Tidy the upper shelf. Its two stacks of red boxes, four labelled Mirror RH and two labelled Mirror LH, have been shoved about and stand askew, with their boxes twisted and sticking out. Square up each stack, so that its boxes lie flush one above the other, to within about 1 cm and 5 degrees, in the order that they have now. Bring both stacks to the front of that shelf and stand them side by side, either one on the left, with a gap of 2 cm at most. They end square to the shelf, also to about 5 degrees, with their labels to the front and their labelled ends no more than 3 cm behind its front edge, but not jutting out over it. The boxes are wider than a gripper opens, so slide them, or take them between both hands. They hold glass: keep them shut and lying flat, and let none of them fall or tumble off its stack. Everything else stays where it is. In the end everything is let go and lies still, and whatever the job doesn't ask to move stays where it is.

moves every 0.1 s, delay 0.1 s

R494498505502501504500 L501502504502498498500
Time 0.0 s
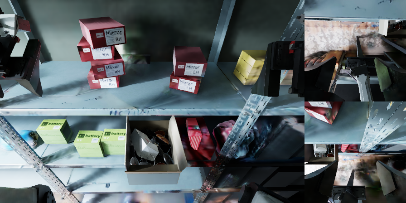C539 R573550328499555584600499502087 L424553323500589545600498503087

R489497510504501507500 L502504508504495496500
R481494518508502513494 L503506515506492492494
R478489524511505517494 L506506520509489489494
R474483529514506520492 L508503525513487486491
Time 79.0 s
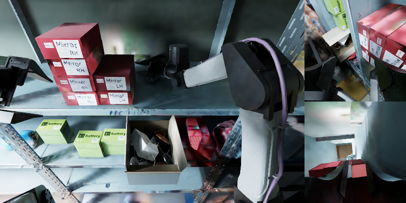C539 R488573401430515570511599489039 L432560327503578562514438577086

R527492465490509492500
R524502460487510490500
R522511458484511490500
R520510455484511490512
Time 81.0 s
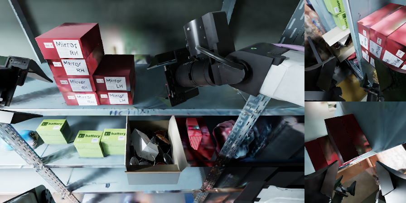C539 R504560348458554573529584455085 L432560327503578562514438577086

R515510481494506496500
R514510481494505497500
R514509482495505497500
R514507484496505497500
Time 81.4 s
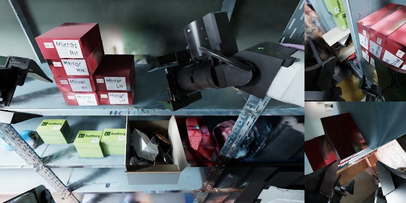C539 R505561345460556572530583453086 L432560327503578562514438577086

R513507487496505497500
R513508490496505497500
R512507492497505497500
R511506492497504498500
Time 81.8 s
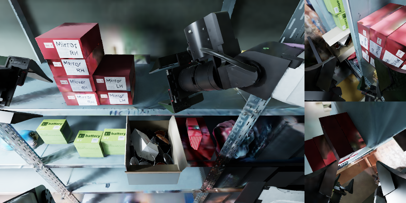C539 R506561344461557572530582452086 L432560327503578562514438577086

R511505492497504498500
R509505493498503498500
R507505495498502499500
R504505497
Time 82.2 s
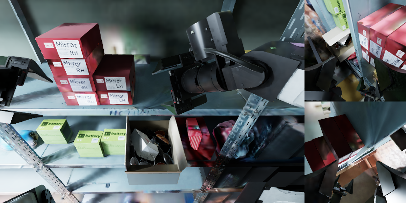C539 R508561342463558572530581450086 L432560327503578562514438577086

R502506499
R501506500
R500505500
R500504500
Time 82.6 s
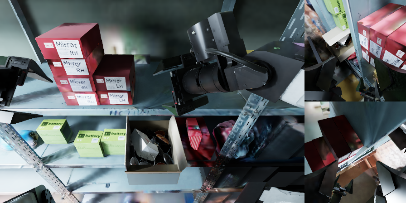C539 R508561341464559572529581449086 L432560327503578562514438577086

R500502500
hold
hold
hold
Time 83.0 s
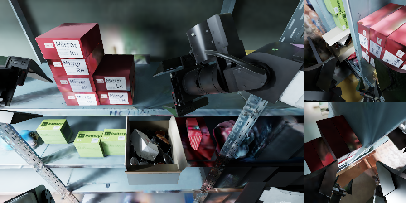C539 R508562341464560572530580448086 L432560327503578562514438577086

hold
hold
hold
hold
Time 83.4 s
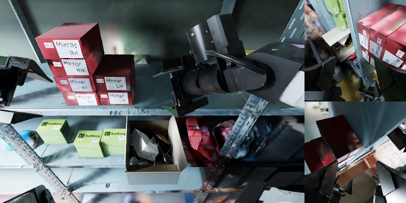C539 R509562341464560572530580448086 L432560327503578562514438577086

hold
hold
hold
hold
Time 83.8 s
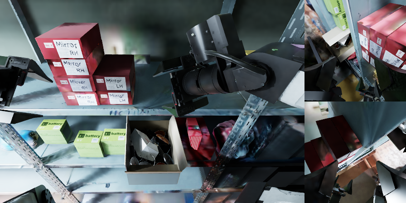C539 R509562341464560572530580448086 L432560327503578562514438577086

hold
hold
hold
hold
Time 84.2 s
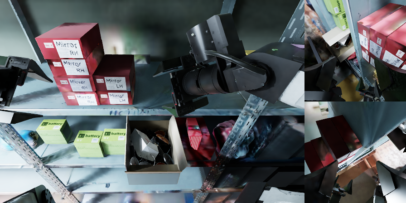C539 R509562341464560572530580448086 L432560327503578562514438577086

done
